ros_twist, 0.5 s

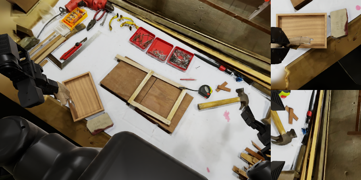R 477 -354 135, 78 19 -59, 23 -97 0, 108. L 117 405 186, -1 0 -100, -80 60 1, 9. Camera 132 38 771, 24 14 -96, 50 -87 0

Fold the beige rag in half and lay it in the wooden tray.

right_twist: {linear: {x: 0.000, y: 0.000, z: 0.000}, angular: {x: 0.00, y: 0.00, z: 0.00}}
right_gripper: {position: 0.108}
left_twist: {linear: {x: -0.014, y: 0.004, z: -0.036}, angular: {x: 0.01, y: 0.00, z: -0.01}}
left_gripper: {position: 0.000}
